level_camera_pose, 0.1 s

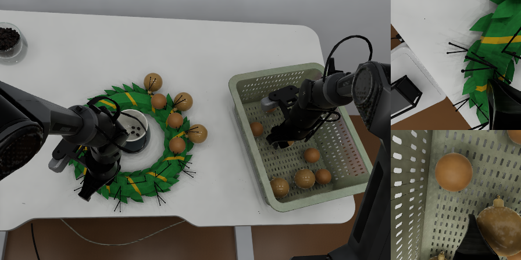R 324 815 355, 0 100 1, 90 0 44, 47. L -100 806 240, 1 100 1, 45 -1 89, 0. Camera 850, 11 90 41, 99 -12 0
R581704339500600501590500544047 L475702310501600501545499589000

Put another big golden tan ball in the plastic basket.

R581704338499600499590501543002 L474704309500600500545500589000
